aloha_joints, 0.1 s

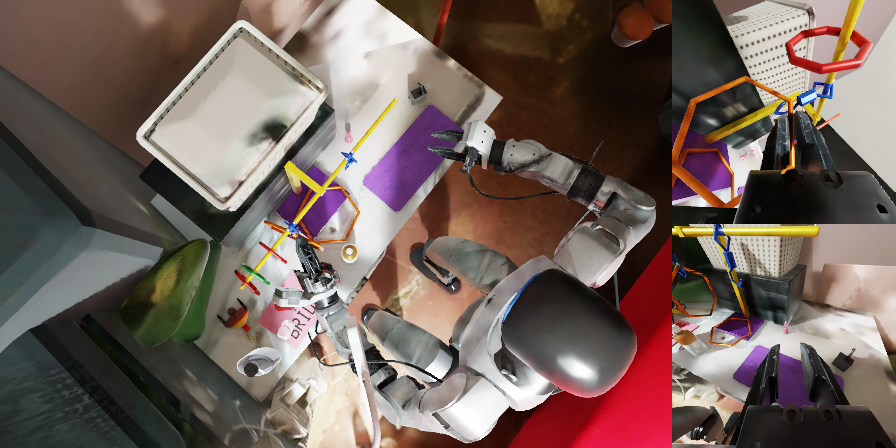R joints 15 -46 0 -16 41 6 15, 282 -213 146, 88 36 -32, 37 -93 -1, 20. L joints -18 23 -20 24 -94 0 -45, 361 95 164, 82 -44 37, -46 -12 88, 6. Camera 246 141 1170, 8 -11 -99, -78 -63 0
[-0.306, 0.403, -0.340, 0.419, -1.646, 0.005, -0.786, 0.07, 0.261, -0.800, 0.007, -0.280, 0.716, 0.097, 0.258, 0.25]

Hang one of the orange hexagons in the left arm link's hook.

[-0.309, 0.365, -0.305, 0.454, -1.577, 0.028, -0.811, 0.00, 0.261, -0.800, 0.007, -0.280, 0.716, 0.097, 0.258, 0.24]
